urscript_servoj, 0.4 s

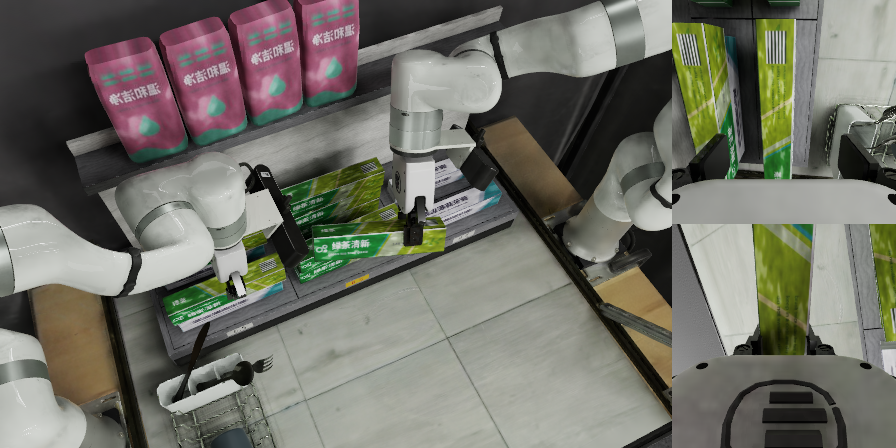R joints -24 -7 5 60 30 68 164, 53 -95 266, -44 15 -88, 85 -24 -47, 34. L joints 4 -19 11 44 10 67 9, 130 213 221, 7 9 -99, -100 -4 -7, 88. Camera -322 210 1070, 47 -21 -86, -40 -92 1
servoj([-0.4176, -0.1235, 0.0866, 1.0408, 0.5175, 1.1930, 2.8650]) # right
rq_move(156) # right
servoj([0.0726, -0.3385, 0.1977, 0.7601, 0.1713, 1.1630, 0.1627]) # left
rq_move(2) # left

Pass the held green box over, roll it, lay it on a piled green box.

servoj([-0.4407, -0.1332, 0.0380, 1.0440, 0.7210, 1.2392, 2.8822]) # right
rq_move(186) # right
servoj([0.0485, -0.3786, 0.0036, 0.7603, 0.3843, 1.0991, -0.1191]) # left
rq_move(0) # left
